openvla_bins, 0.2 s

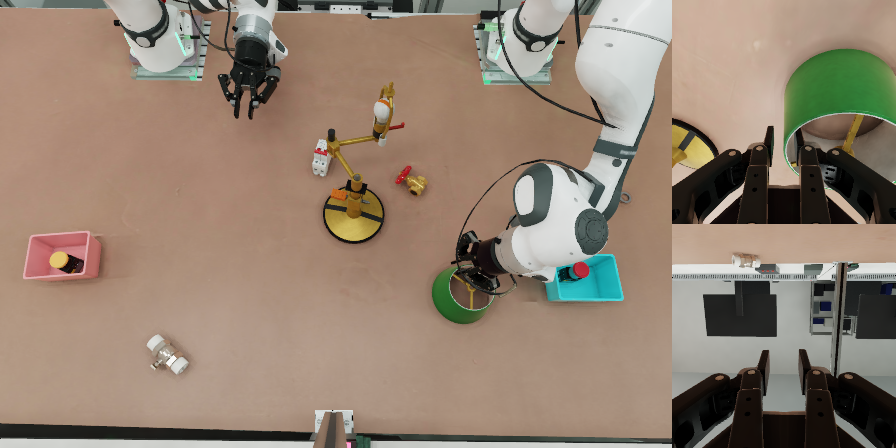R -211 -254 958, -7 97 -23, 100 7 -3, 29. L 285 98 971, -31 25 92, 40 91 -11, 24. Camera 1027, 0 -34 -94

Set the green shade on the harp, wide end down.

128 128 128 128 128 128 84 128 128 128 128 128 128 70
